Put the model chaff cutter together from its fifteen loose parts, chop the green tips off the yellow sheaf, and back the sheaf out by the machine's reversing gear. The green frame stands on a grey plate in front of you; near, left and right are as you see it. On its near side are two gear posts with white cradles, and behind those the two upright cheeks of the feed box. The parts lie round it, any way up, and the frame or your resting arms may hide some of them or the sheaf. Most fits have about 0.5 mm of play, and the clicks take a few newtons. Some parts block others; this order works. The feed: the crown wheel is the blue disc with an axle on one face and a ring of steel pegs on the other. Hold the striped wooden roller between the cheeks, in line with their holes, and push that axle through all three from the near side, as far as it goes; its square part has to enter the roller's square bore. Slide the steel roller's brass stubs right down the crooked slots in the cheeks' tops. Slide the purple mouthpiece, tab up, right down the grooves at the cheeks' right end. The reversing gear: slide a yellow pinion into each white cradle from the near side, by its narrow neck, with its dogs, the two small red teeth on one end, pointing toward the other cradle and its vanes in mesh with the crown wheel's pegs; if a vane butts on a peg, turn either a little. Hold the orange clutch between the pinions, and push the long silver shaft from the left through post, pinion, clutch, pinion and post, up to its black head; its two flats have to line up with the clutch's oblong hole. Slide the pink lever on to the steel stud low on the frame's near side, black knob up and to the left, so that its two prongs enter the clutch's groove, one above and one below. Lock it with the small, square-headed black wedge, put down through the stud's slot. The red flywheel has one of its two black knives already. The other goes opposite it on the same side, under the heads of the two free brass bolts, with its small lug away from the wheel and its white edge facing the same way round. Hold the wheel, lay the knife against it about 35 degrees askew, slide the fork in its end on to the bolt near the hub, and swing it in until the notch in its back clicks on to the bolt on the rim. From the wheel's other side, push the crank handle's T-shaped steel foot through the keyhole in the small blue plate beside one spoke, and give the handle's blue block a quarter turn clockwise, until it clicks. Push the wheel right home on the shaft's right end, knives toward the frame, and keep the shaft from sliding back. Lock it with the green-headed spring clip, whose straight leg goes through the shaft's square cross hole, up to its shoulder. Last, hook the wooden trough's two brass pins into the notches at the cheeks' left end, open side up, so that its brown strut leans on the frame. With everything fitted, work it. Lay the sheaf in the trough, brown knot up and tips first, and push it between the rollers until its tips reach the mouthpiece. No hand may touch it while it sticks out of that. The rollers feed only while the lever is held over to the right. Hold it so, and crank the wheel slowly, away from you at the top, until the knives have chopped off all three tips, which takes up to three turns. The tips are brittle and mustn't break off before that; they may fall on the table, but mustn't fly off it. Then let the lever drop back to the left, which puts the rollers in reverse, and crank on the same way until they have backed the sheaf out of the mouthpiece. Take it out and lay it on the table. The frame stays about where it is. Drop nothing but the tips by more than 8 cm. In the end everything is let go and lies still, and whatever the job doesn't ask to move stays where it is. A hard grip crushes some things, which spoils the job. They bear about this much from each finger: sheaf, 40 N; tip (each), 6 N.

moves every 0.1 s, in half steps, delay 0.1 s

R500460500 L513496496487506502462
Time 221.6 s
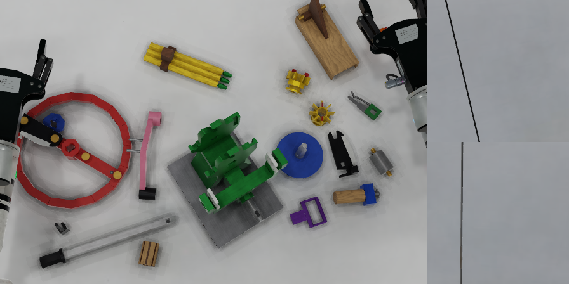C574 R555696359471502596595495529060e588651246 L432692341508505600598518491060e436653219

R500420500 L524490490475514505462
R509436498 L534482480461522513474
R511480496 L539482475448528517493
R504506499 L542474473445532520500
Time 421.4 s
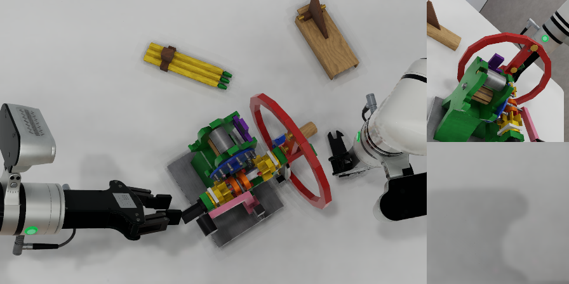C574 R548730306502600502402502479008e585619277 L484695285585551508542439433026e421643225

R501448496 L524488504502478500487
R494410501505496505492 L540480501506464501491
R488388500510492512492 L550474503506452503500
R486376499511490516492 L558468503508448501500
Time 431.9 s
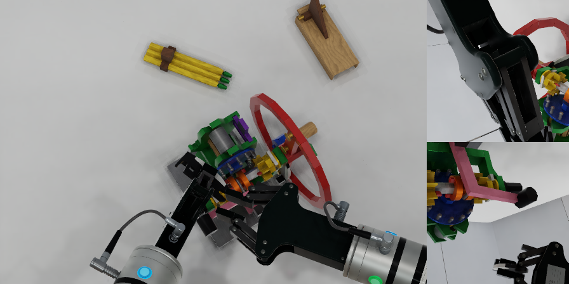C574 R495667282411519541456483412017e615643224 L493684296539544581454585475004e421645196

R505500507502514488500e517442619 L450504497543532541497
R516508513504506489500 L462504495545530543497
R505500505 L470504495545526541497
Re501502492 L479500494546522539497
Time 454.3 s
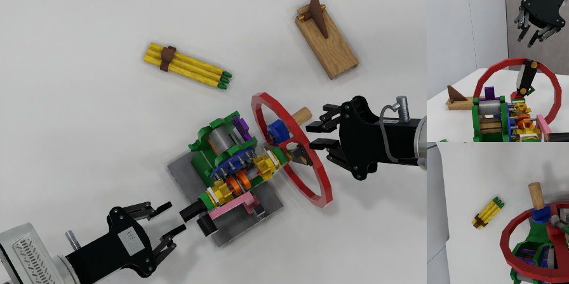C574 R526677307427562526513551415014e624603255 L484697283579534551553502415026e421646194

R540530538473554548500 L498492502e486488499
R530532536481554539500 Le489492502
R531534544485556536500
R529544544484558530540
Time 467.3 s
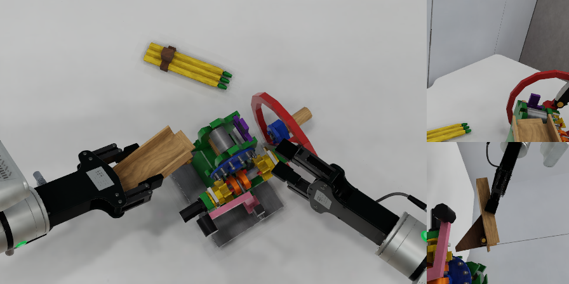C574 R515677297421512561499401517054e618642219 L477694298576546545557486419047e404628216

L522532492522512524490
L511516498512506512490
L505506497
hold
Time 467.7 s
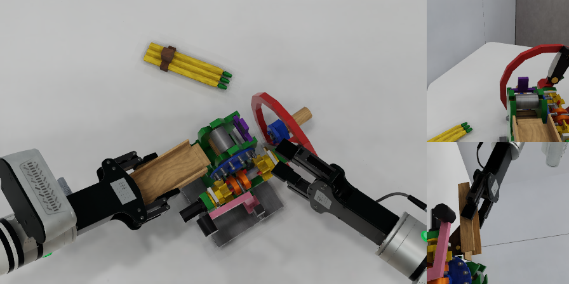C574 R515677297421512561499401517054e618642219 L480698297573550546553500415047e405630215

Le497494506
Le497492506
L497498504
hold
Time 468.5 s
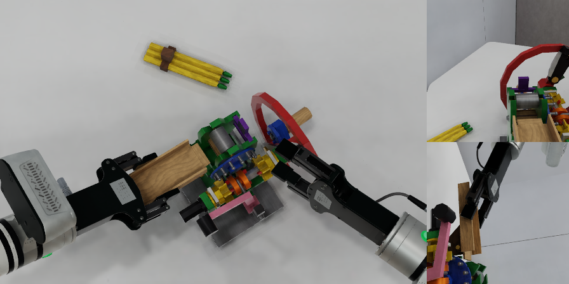C574 R515677297421512561499401517054e618642219 L480698297573550546553500415047e405629216

hold
L504502503
L506502503
L508500503500500502490
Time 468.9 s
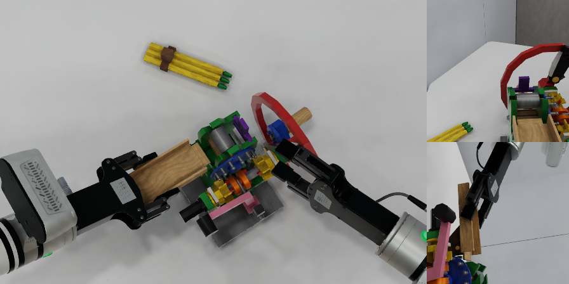C574 R515677297421512561499401517054e618642219 L480698297573550546553500415047e405629216

L508500503
L508500503
L508502503500500502490
L506500503
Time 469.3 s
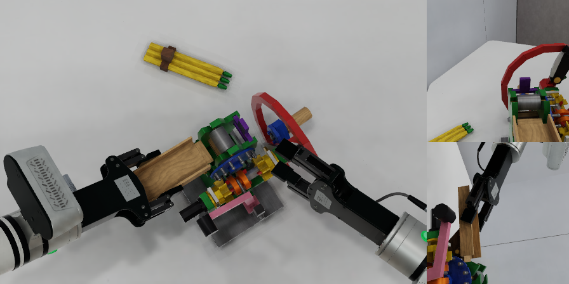C574 R515677297421512561499401517054e618642219 L481699298572552546554500416047e405628218

L506496501
L506496501
L506496501
L506496501
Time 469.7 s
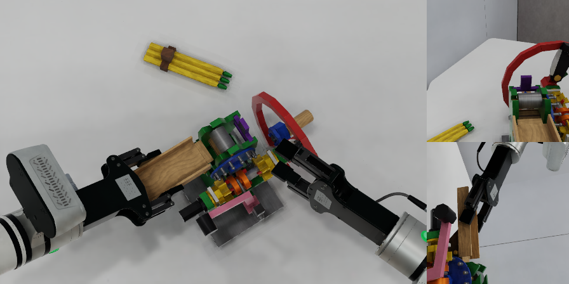C574 R515677297421512561499401517054e618642219 L481699298572552546554501416047e405628218

L506496499
L504496499
L504496499
L504498499
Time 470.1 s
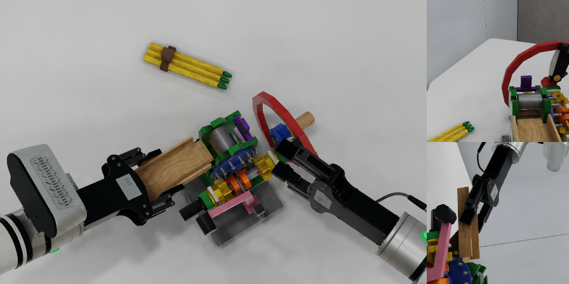C574 R515677297421512561499401517054e618642219 L481699298572552546554501416047e405628218

L504498499
hold
hold
hold
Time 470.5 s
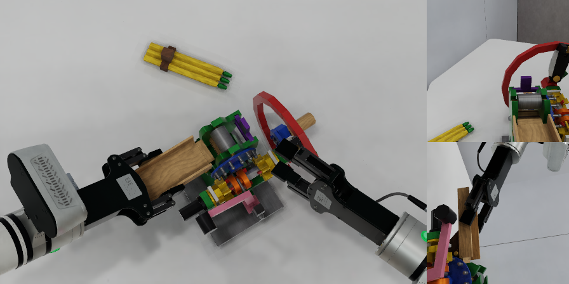C574 R515677297421512561499401517054e618642219 L482699298572552546554501416047e405628218

hold
hold
hold
L496504501
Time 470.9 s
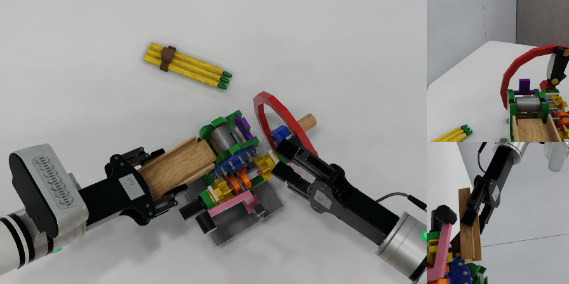C574 R515677297421512561499401517054e618642219 L482698298573551546554500416047e405628218

L494504499
L494504499
L493506503
L493508507499502504490
L494508511
L494508511
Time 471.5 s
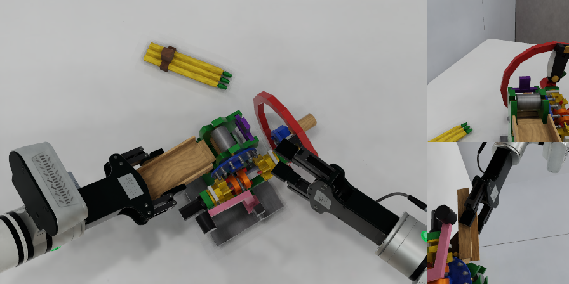C574 R515677297421512561499401517054e618642219 L482699299573552545552501415047e405628219

L493508507
L493508507
L493510507
L491514506
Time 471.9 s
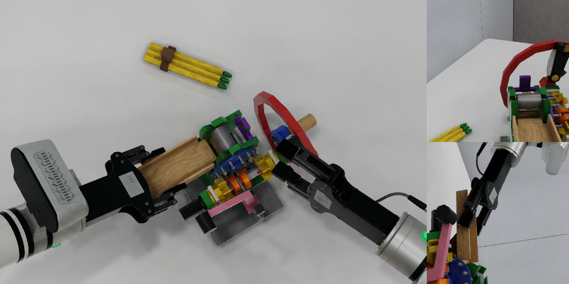C574 R515677297421512561499401517054e618642219 L482700299573551544552500414047e406629220

L491512504
L489510504
L487510504
L487510504
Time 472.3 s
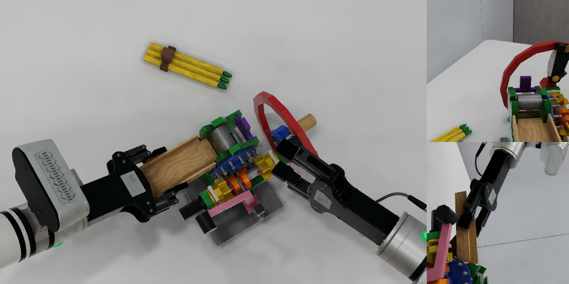C574 R515677297421512561499401517054e618642219 L483700299573551545552500414047e406630220

L489510504
L489510504
L489510504
L489508504
L489508504
L489508504
L489508504
L489508504
L489508504
L489508504
L489508504
L489508504
L489506504
L493502503
L496498501500500502490
L500496502
L502494502499502504490
L504496503
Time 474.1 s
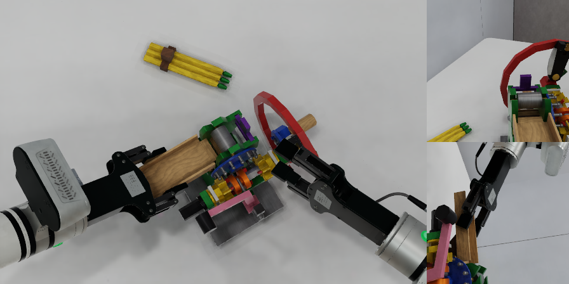C574 R515677297421512561499401517054e618642219 L483700299573553544552500414047e406629221

L504498503499502504490
L504504503
L502506502
L502504500
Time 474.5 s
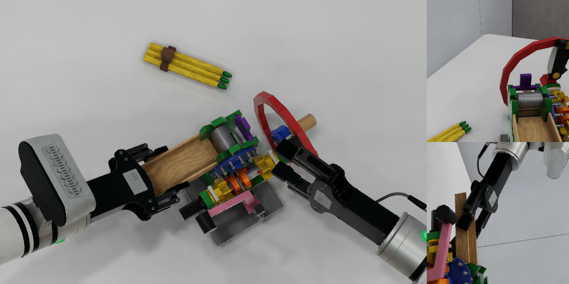C574 R515677297421512561499401517054e618642219 L483701300572554543551501414047e405628223

hold
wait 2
L500502500
L500506500503500496490
L500506500
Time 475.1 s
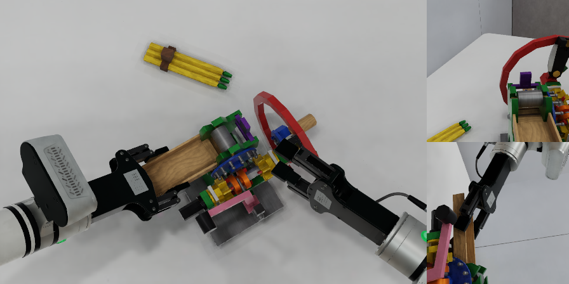C574 R515677297421512561499401517054e618642219 L483702300573554543550502413047e406628222

hold
hold
hold
hold
L500500500500500500514
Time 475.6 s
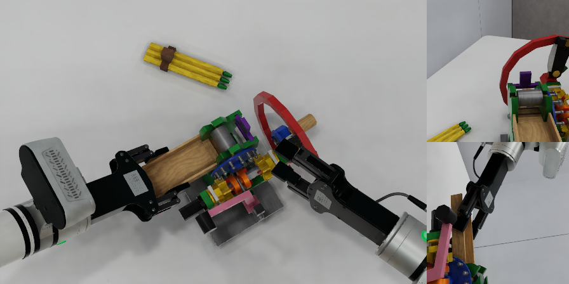C574 R515677297421512561499401517054e618642219 L483702300573553544551501414047e407630222

L500500500500500500509
L500500500500500500507
L507494497
L507494497
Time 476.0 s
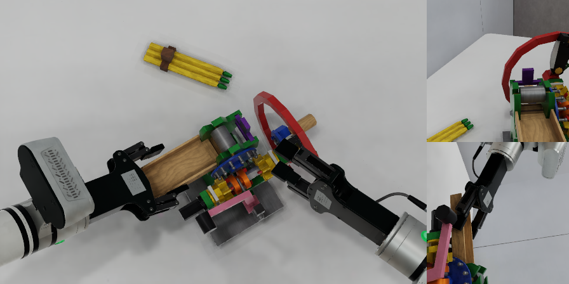C574 R515677297421512561499401517054e618642219 L483702300572553544551502414055e407630222

L505496497
hold
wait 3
L494484497
L487466494
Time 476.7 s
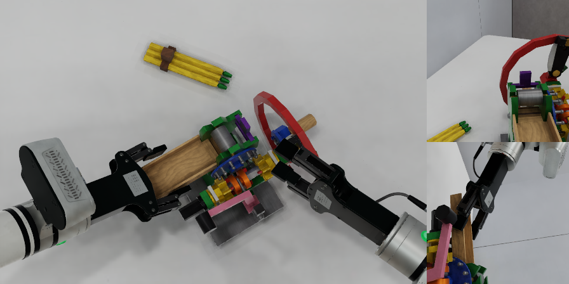C574 R515677297421512561499401517054e618642219 L483701299573553543551501414055e405628221

L486452501507498507500
L486444510512498512500
L493440535526492527500
L498438565536482539500
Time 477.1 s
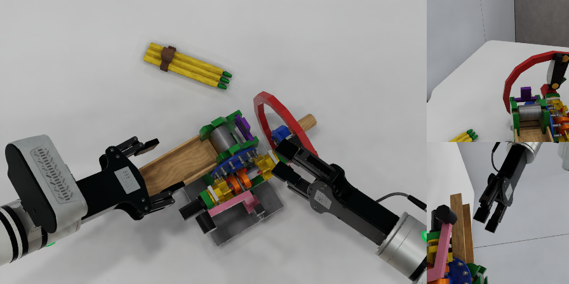C574 R515677297421512561499401517054e618642219 L480692301565556550554512417055e403617226

L499474583521466532473
L486518599504448525473
L485548603492442513483e584522609
L501562594484446501500e576566563
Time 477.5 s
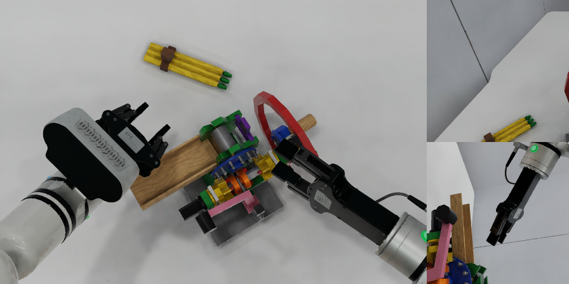C574 R515677297421512561499401517054e618642219 L477694319534563569574527439029e411606248

L497578583473444483500
L501576586474448473500
L501558573482462476500e555546520
L504542554485474481500e543540510
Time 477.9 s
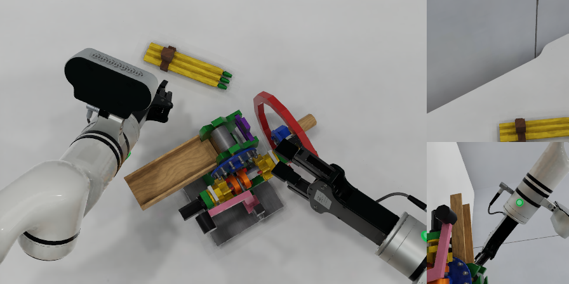C574 R515677297421512561499401517054e618642219 L475709336518572567594507467028e424615257

L504524523490484488500
L504506509499494496500
L506498503
hold
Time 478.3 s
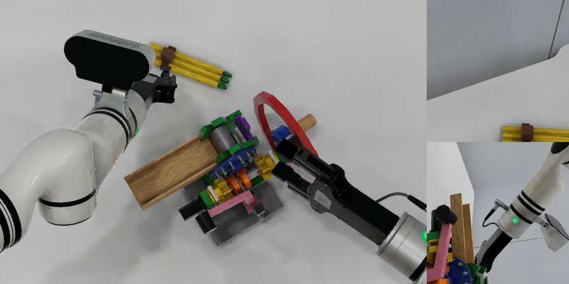C574 R515677297421512561499401517054e618642219 L475712339518574565596500473028e428620257

hold
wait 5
L505518515
L509534528
L514542533
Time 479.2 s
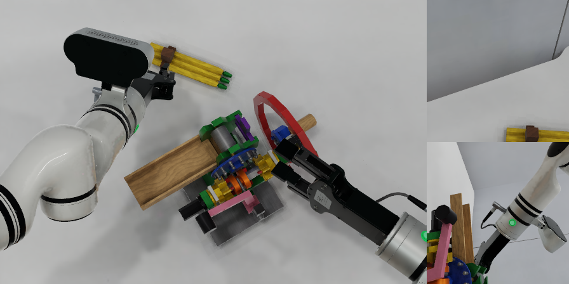C574 R515677297421512561499401517054e618642219 L475715342517574565597501474028e431622258

L517538532
L516530525e546530502
L515518517e529524497
L510518510
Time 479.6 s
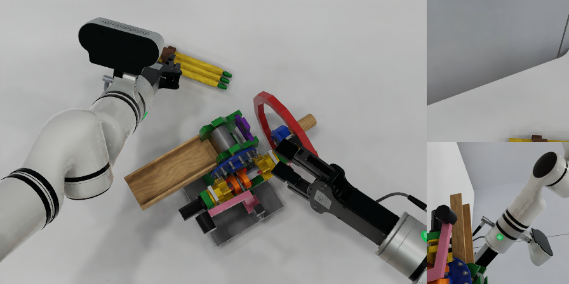C574 R515677297421512561499401517054e618642219 L477722347518574565596501473028e440626260

L506518511
L510514514
L510510512
L510506510e523512498
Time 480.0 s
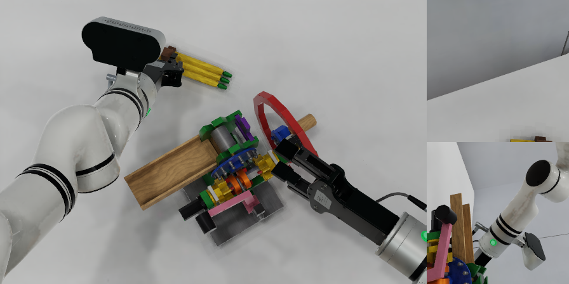C574 R515677297421512561499401517054e618642219 L477725350517574565597500474028e446628260

L508506510e523514496
L505512507497496495500
L506508509
L510500510500500498472e514516490
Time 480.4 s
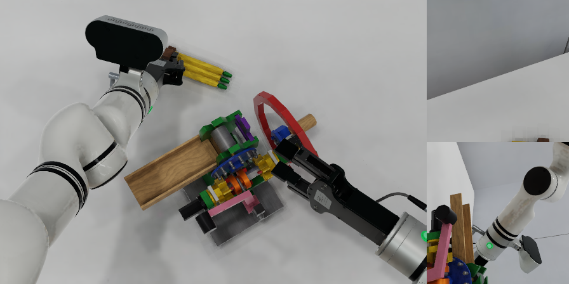C574 R515677297421512561499401517054e618642219 L477727351517574565597501474028e450629260

L507500505500500498472e502518488
L498506498497496495485
L498504498496498497485
L498504498498498498485
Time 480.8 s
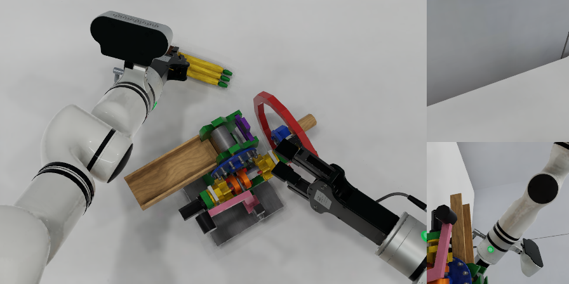C574 R515677297421512561499401517054e618642219 L479726352518574565596501473016e451631259

L498504498
L499504496
L499504496
L499504496
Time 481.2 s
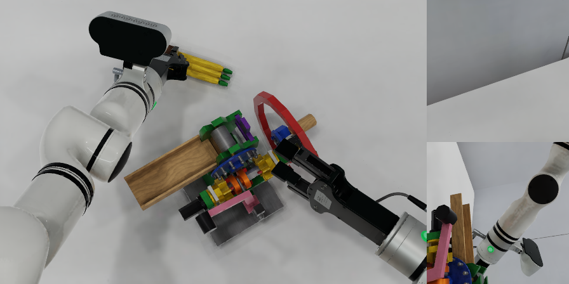C574 R515677297421512561499401517054e618642219 L479726352518573566596500474016e451631259

L498504498
L498504498
L499504496
L499504496
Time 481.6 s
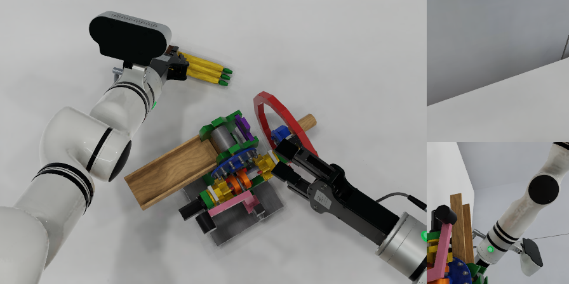C574 R515677297421512561499401517054e618642219 L479726352518573566596500474016e452631259

L499504496
L499504496
L499504496
L499504496
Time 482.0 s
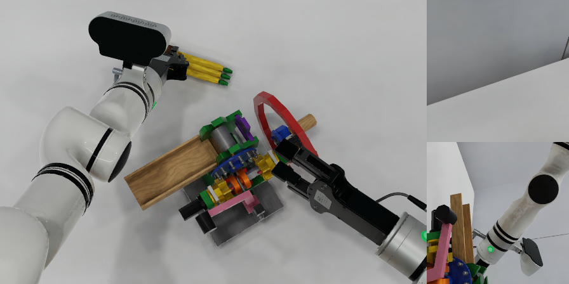C574 R515677297421512561499401517054e618642219 L479726352518573566597500474016e451631259

L499504496
L492480490
L486456485
L480428476501496506490
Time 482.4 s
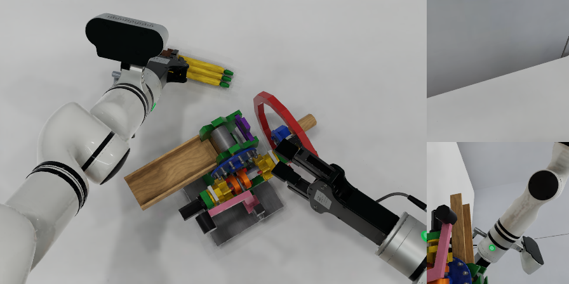C574 R515677297421512561499401517054e618642219 L478725349518575563597498475016e445629259

L479406468499486504490e403482476
L478394453498478502490
L481404436492470501490
L489408427490468500490
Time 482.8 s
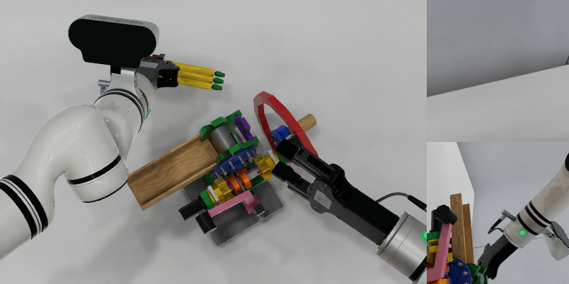C574 R515677297421512561499401517054e618642219 L474707338506578562600499492016e431624257

L491408427490468500490
L493416417488464500490
L492426411486462499490e522496514
L494454399484458499490e535514510
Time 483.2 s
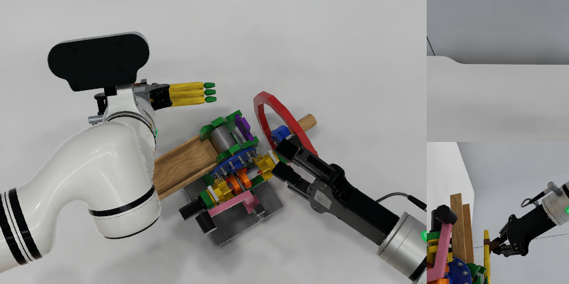C574 R515677297421512561499401517054e618642219 L470690321488584553598500522016e430621258

L496478389482454497490
L499500386484458499490
L498510392489458502490
L511526429506476509490
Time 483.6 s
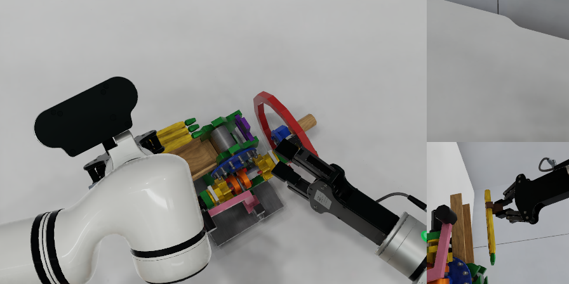C574 R515677297421512561499401517054e618642219 L466689297472588537583503556016e439626259

L524532468522496514490
L525522486515506509490
L513508494e509500504
L504500501e499490506
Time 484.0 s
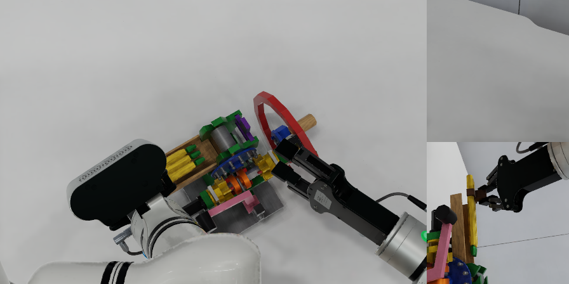C574 R515677297421512561499401517054e618642219 L468694293464582545581503558016e446632258

L506498503
L506498503
L506500503
L504500501
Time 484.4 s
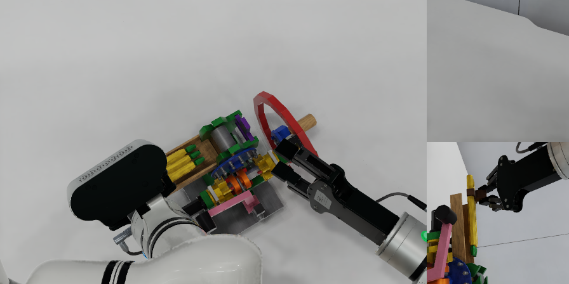C574 R515677297421512561499401517054e618642219 L469694293465582545582503558016e446631258

hold
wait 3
R501494516487504496500
R504486531473508491500
R505470548456512486500
